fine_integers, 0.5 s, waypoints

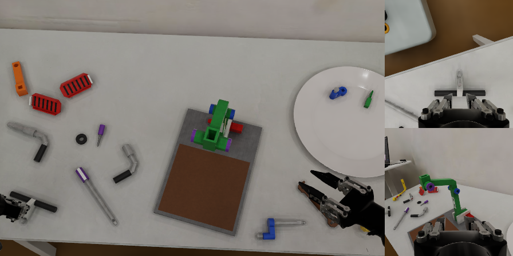R 419 -209 221, 58 73 -37, 73 -66 -16, 39. L 359 409 60, 25 -7 -97, 25 97 0, 29. Camera 113 -1 1092, 42 3 -91, 8 -100 0
41924,-20911,22123,-20677,-7784,-12883,3920,35865,40922,6008,3700,28545,-476,2892

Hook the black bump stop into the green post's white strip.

41921,-20910,22119,-20670,-7788,-12884,4046,36353,41098,1910,3718,28590,-423,2758
